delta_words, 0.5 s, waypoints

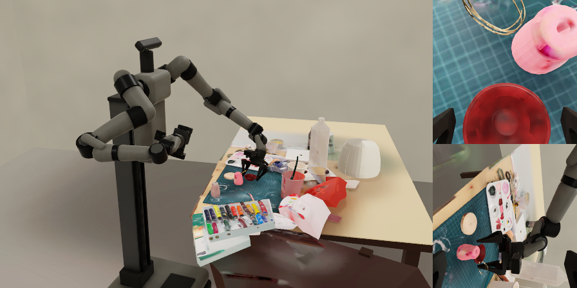R -128 615 1699, 31 39 87, 28 -91 31, 89. L 163 836 1840, -39 80 -46, -77 -2 63, 80. Camera 861, 0 34 94, 100 0 0

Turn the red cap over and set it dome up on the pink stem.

R right 0 tipaway 0 L right 2 near 1 tipright 1 close 7
